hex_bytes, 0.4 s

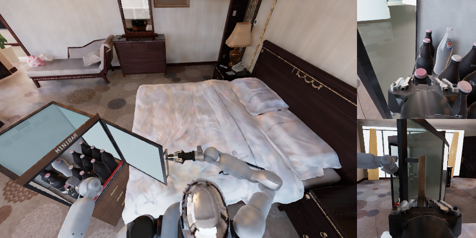R -72 841 457, -99 14 0, 0 0 100, 17. L -700 946 309, -81 55 19, 23 0 97, 31. Camera 1261, 1 72 70, 100 -1 0

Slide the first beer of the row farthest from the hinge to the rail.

800800800800800800FFF7D67F47C67F57FF808FFF
